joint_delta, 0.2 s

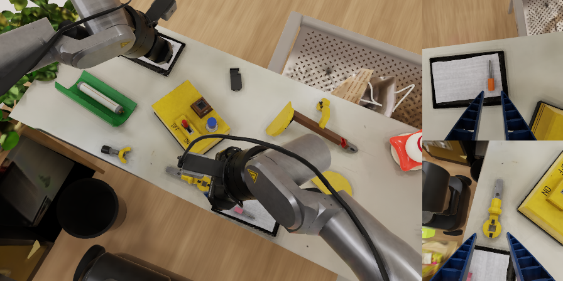R joints -80 -71 83 -107 72 -54 37, 335 -115 50, -9 42 -91, 99 17 -2, 47. L joints -82 34 -65 -55 -112 -65 -120, 594 117 57, 41 -5 -91, -18 -98 -3, 26. Camera 228 -157 758, 27 10 -96, 35 -94 0

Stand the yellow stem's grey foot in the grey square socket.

R500500500500500500500501 L501490505525500502477499
